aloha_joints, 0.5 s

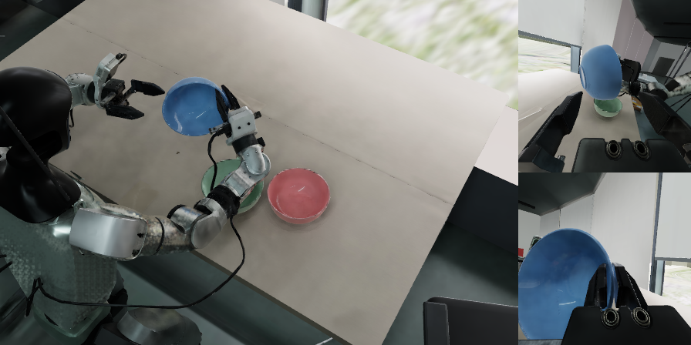R joints -50 -15 -4 45 36 -23 66, 395 -61 218, 43 78 45, 85 -52 9, 8. L joints -33 38 1 -3 -49 31 -61, 303 55 203, 24 -97 10, -96 -21 19, 82. Camera -242 -575 1022, 50 33 -80, 55 -83 0
[-0.572, 0.660, 0.026, -0.051, -0.853, 0.547, -1.070, 1.00, -0.881, -0.268, -0.078, 0.782, 0.622, -0.396, 1.152, 0.10]

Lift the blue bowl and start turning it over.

[-0.583, 0.652, 0.017, -0.048, -0.848, 0.544, -1.068, 1.00, -0.886, -0.265, -0.084, 0.781, 0.630, -0.404, 1.153, 0.00]
